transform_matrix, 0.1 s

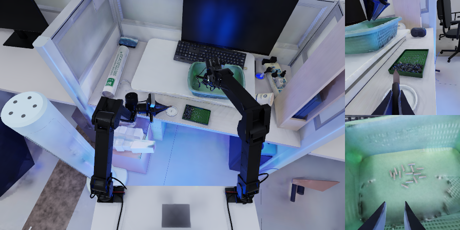R 536 -190 95, 60 -11 -79, -25 -97 -6, 23. L 431 54 -2, 11 -99 -8, -99 -10 -10, 11. Camera -134 29 873, 51 -2 -86, 0 -100 2
right matrix: 0.756 -0.252 0.605 0.536 -0.234 -0.966 -0.110 -0.190 0.612 -0.058 -0.789 0.095; gripper: 0.023
left matrix: -0.090 -0.990 0.111 0.431 -0.086 -0.103 -0.991 0.054 0.992 -0.099 -0.076 -0.002; gripper: 0.011

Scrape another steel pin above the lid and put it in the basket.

right matrix: 0.678 -0.281 0.679 0.506 -0.290 -0.951 -0.103 -0.170 0.675 -0.127 -0.727 0.118; gripper: 0.022
left matrix: -0.063 -0.988 0.144 0.435 -0.107 -0.136 -0.985 0.056 0.992 -0.078 -0.097 -0.008; gripper: 0.000
